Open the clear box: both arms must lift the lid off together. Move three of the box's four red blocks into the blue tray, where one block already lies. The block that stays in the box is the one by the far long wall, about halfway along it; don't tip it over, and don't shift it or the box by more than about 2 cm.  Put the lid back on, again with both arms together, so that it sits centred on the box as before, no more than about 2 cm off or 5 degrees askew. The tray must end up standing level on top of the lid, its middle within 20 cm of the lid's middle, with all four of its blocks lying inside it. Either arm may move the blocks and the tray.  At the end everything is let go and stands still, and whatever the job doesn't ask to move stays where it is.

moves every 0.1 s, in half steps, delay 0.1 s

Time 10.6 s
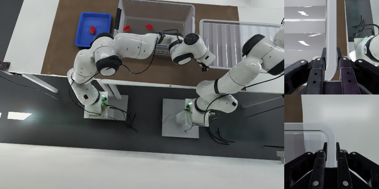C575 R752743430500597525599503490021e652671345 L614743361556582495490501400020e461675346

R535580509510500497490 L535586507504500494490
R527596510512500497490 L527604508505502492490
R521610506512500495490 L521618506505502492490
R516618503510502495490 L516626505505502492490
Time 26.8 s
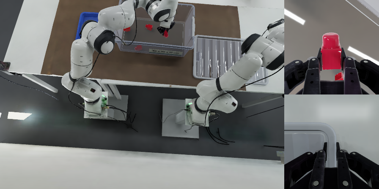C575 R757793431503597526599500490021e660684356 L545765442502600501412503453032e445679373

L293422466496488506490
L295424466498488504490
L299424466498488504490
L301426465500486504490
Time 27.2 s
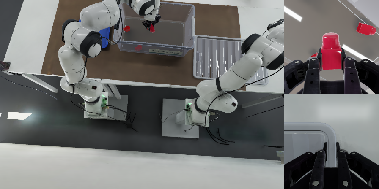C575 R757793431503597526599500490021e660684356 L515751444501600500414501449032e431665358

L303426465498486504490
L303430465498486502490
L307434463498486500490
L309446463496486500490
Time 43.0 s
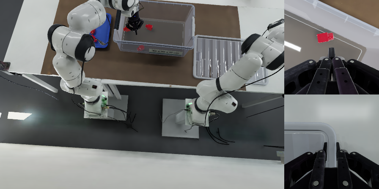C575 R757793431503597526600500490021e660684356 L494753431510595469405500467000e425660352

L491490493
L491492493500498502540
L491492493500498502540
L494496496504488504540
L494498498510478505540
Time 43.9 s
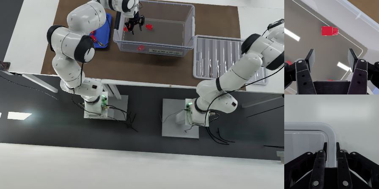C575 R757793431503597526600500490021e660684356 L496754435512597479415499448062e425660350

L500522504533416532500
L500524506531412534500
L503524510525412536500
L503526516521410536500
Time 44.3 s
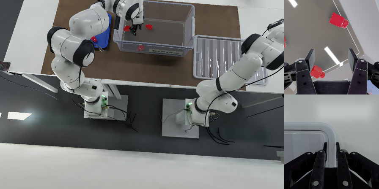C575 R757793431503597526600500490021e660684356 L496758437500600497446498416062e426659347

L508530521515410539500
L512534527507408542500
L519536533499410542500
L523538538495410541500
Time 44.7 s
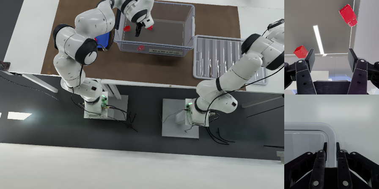C575 R757793431503597526600500490021e660684356 L496760438479598503491501400062e430662352

L523538540491418537500
L519536539489426535500
L517528533488442529500
L514520527490454523500
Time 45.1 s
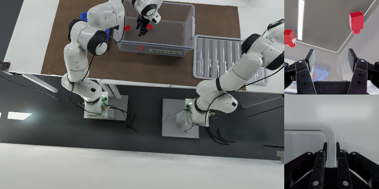C575 R757793431503597526600500490021e660684356 L498764441463592487533500406062e439672368

L512512519493470515500
L509504511495480510500
L506498504496490506500
L504496500496494504500
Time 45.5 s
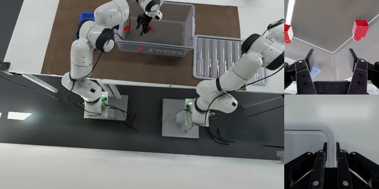C575 R757793431503597526600500490021e660684356 L499767445460589478548500413062e445681376

L504496496496498504500
L502498494496498504500
L500502494496498504500
L500504496
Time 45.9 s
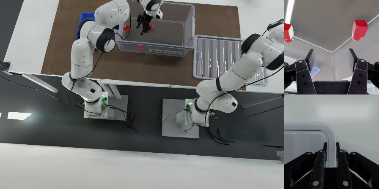C575 R757793431503597526600500490021e660684356 L500766445460589478549501413062e445682377

L500504496
L500504496
L500502496
L500502496
L502502496
L502502498
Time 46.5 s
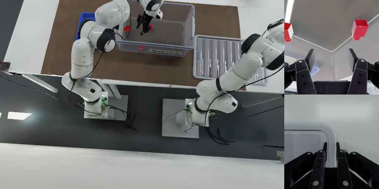C575 R757793431503597526600500490021e660684356 L499766445459588478549501413062e446682377

L500502498
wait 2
L500502496
L500502496
L502502498
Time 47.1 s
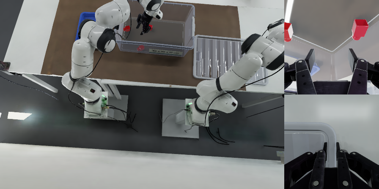C575 R757793431503597526600500490021e660684356 L499766445459588477549501413062e446682377

hold
hold
hold
hold
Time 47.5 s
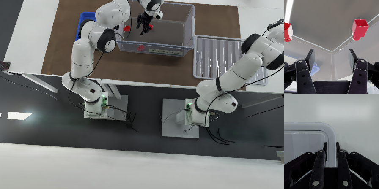C575 R757793431503597526600500490021e660684356 L499766445459588477549501413062e446683377

hold
hold
hold
hold
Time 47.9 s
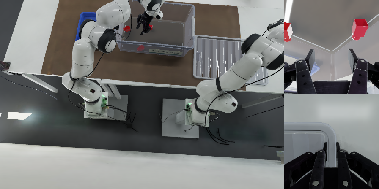C575 R757793431503597526600500490021e660684356 L499767445458588477549500413062e447683377

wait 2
L500500496
L502502494
L505508482
L506514469
L510524449
L511534435
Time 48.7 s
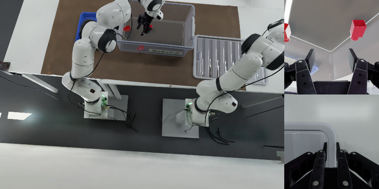C575 R757793431503597526600500490021e660684356 L500767443458588476550500413062e447683377

L512544425
L510548419
L502550426
L497552434
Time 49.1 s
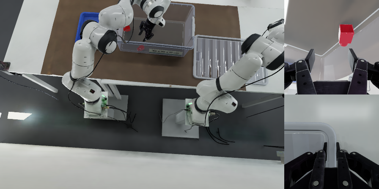C575 R757793431503597526600500490021e660684356 L505776433457587475550499413062e448683375

L492552450
L489552465
L488546475
L489542483
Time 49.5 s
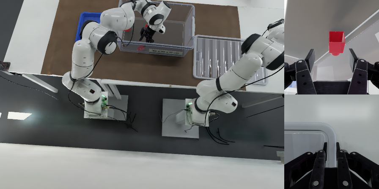C575 R757793431503597526600500490021e660684356 L505785428457587475550500413062e448682374

L489534489
L489530493
L492528495
L494526496
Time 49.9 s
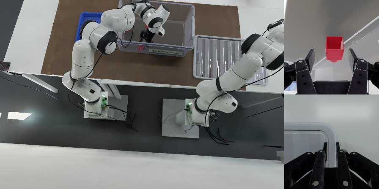C575 R757793431503597526600500490021e660684356 L504789427457587475550500413062e448682375

L494526496
L496524498
L496522498
L496520498
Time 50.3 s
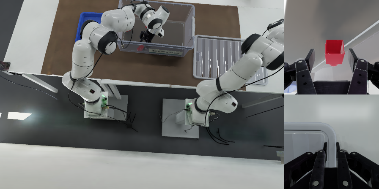C575 R757793431503597526600500490021e660684356 L504790427457587475550500413062e448682375

L496516498
L494512498
L494510498504502496460
L494510498504502496460
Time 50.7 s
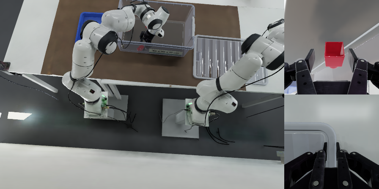C575 R757793431503597526600500490021e660684356 L504792427457587475550499413061e449682375

L494510498504502496460
L494510498502502498460
L492508499502502498468
L492508499502502498468
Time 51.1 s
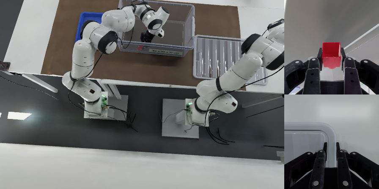C575 R757793431503597526600500490021e660684356 L505792427458587475550499413032e448682375

L492508499502502498468
L492508499
L492508499
L494508498
L494508498
L494508498
L494508498
L494508498
L494504500
L494500500
L494482504
L493462509
L487428519
L484396525
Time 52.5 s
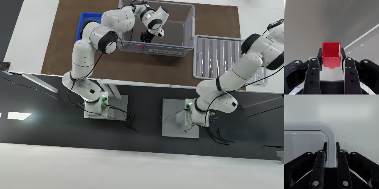C575 R757793431502597526599500490021e660684356 L504791427458587475550500414032e448682375

L469362535500506498490
L457340539500508498490
L435334543498510498490
L419334546498512500490
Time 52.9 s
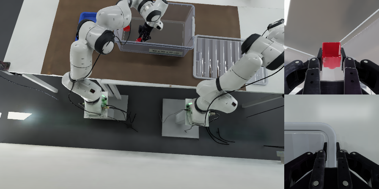C575 R757793431502597526599500490021e660684356 L500775434459588477550501413032e444678372

L404344550498512500490
L392352553498514500490
L382364555498516502490
L376374558498516502490
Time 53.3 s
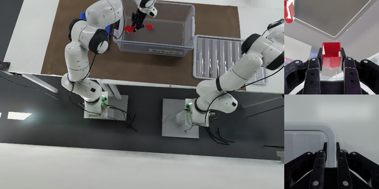C575 R757793431502597526599500490021e660684356 L486753442459588478546500411032e438672369

L368394560498516502490
L362410563498516502490
L355436566498518502490
L351456568498518504490
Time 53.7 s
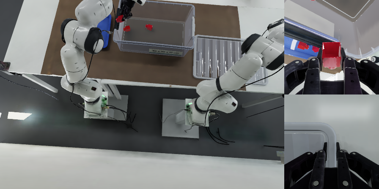C575 R757793431502597526599500490021e660684356 L463738455457589481540500408032e431669367

L351486568498518502490
L355510570500520502490
L359538565500520502490
L362556561500520502490
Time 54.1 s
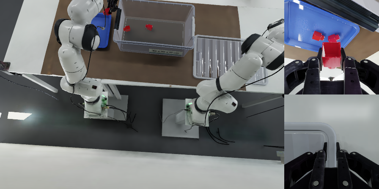C575 R757793431502597526599500490021e660684356 L440739467456588484533499406032e425668368

L368576556500518502490
L374588556500518502490
L378598558498518502490
L382606559498518504490
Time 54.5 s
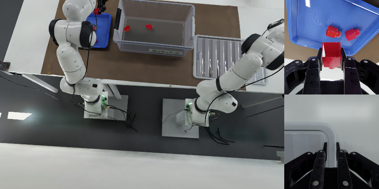C575 R757793431502597526599500490021e660684356 L422750475456589487528500404032e421669370

L390608561498518504490
L398610558498516502490
L416606551498514502490
L429602546498512502490
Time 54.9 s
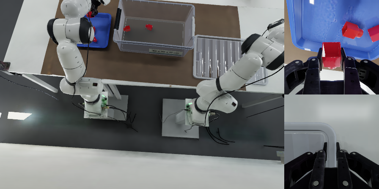C575 R757793431502597526599500490021e660684356 L403770484455588489522499402032e416674378

L452592534500512502490
L468582527500510502490
L483566517500508502490
L491552513500506504490
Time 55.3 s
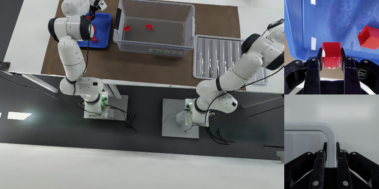C575 R757793431502597526599500490021e660684356 L397784487455589490519499402032e414678383

L495536510500506504490
L497524510
L497514510
L495506508
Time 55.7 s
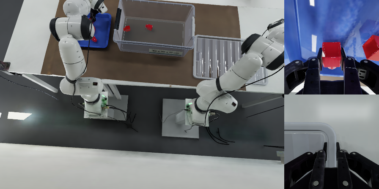C575 R757793431502597526599500490021e660684356 L397791488455588490517498402032e414681386

L495502508
L495498508
L495498508
L495498508
L495498508
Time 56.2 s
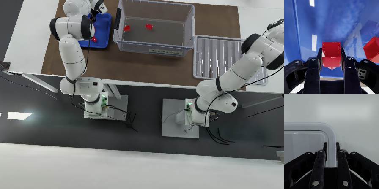C575 R757793431502597526599500490021e660684356 L397792488454588490517498401032e414681386

L496498506
L500500504
hold
hold
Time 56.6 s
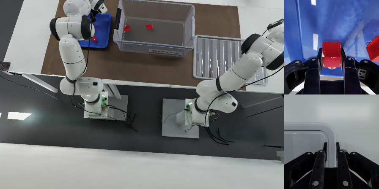C575 R757793431502597526599500490021e660684356 L396792489453588491517499401032e414681386

hold
hold
L502498500500500500520
L500498500500500500520
L498498500500500500520
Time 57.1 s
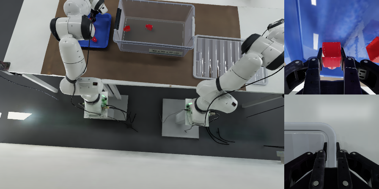C575 R757793431502597526599500490021e660684356 L397792489453588491516499401037e414681386

L498498500500500500515
L500494500
L500492500
L502472500
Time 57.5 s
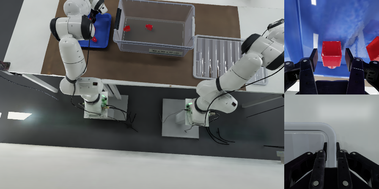C575 R757793431502597526599500490021e660684356 L396792489453588491517499401052e414681386

L504454500
L516422497
L527396490500498498500
L552370478498496496522
L576356470496496494522
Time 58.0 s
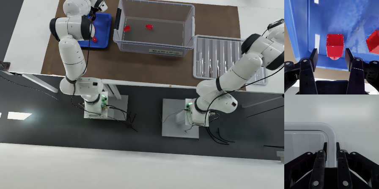C575 R757793431502597526599500490021e660684356 L398782490452588494517502402052e416678383

L605356462495494490521
L625364456495494488509
L641374453495492486500
L647382450497490486500
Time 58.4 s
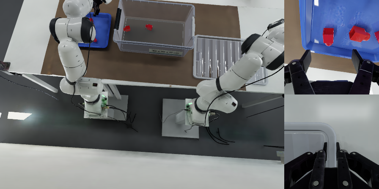C575 R757793431502597526599500490021e660684356 L412764488454589493519502402074e419674378

L653392450497488486500
L655400450497488486500
L655418452495490486500
L655432452495490484500
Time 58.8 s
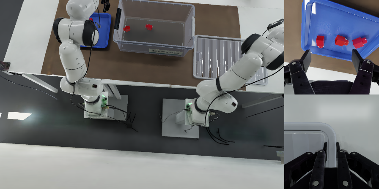C575 R757793431502597526599500490021e660684356 L438747481459591493524503403074e425672374

L643456457495490484500
L629476462495490486500
L604496470493492489500
L584510475493494489500
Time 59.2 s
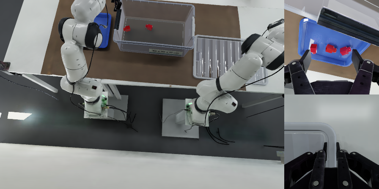C575 R757793431502597526599500490021e660684356 L457741476463592493528504404074e429672373

L559512483491494491500
L539508487491496491500
L525502488491498493500
L519498488491498493500
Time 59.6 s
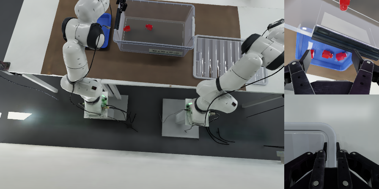C575 R757793431502597526599500490021e660684356 L462743475464593493529504404074e431674374

L517494487491498493500
L517494487491498493500
L517494487491498493500
L517496487491498493500
L517496485491498493500
L513496489494500494500
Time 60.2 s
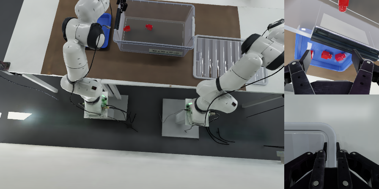C575 R757793431503597526599500490021e660684356 L463743475465593492530503405074e431674375

L511498491494500494500
L509498491494500494500
L509498491494500494500
L509496491494500496500
L507496491494500496500
L507496491494500496500
L510498493494500496500
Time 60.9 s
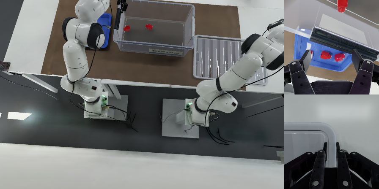C575 R757793431503597526599500490021e660684356 L463743475465593492530503405074e432674375

L510498493494500496500
L510498493494500496500
L510498493494500496500
L509496491496500496500
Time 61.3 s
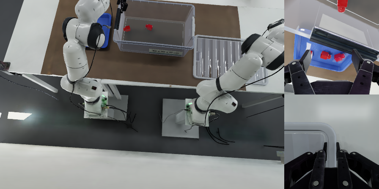C575 R757793431503597526599500490021e660684356 L463743475465593491530502405074e432674375

L508498493496500496500
L506498494
L506498494
L506498494
L506498496
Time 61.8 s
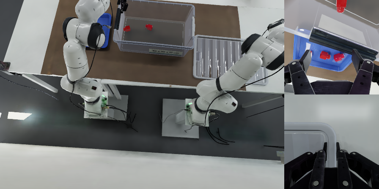C575 R757793431503597526599500490021e660684356 L464743474465593490530501405074e432675376

L504498498
hold
hold
hold
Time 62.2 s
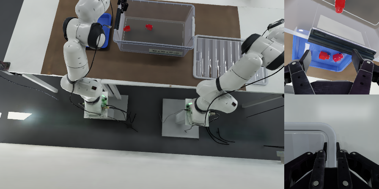C575 R757793431503597526599500490021e660684356 L465742474466593490531501405074e432675376

hold
hold
hold
hold
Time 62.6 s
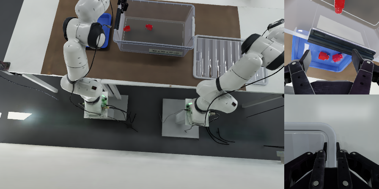C575 R757793431503597526599500490021e660684356 L465743474466594489531500405074e432675376

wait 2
L500498498
L500496500
L502484498
L504472498
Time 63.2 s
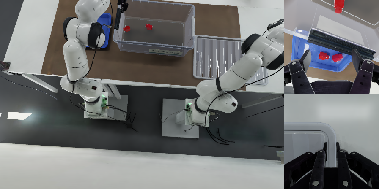C575 R757793431503597526599500490021e660684356 L465742474466594489530500405074e432675376

L514462497
L526456496
L538464495
L550478494
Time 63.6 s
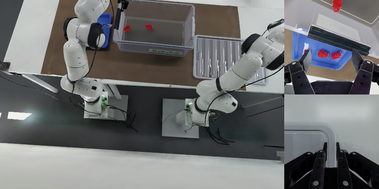C575 R757793431503597526600500490021e660684356 L466737473467594488530499405074e432675376

L554510494
L552538494
L542572497
L532594499
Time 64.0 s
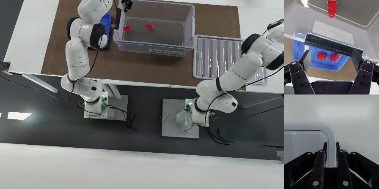C575 R757793431503597526600500490021e660684356 L474738471467594488528497404074e435678378

L520608502506496502500
L510614499506496502500
L502608496506496502500
L496600494506496502500
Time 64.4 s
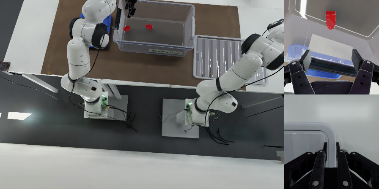C575 R757793431503597526600500490021e660684356 L477753472467593487528497404074e436680380

L492590495506496502500
L492584497506496502500
L492580497506496502500
L492578499508496501500
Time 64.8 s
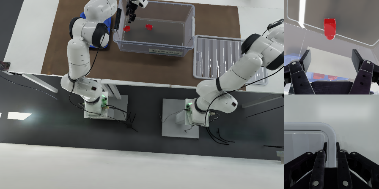C575 R757793431503597526600500490021e660684356 L477768471467593486529496404074e436681381

L492578501508496501500
L492578501508496501500
L490574501508498503500
L490570501508498503500
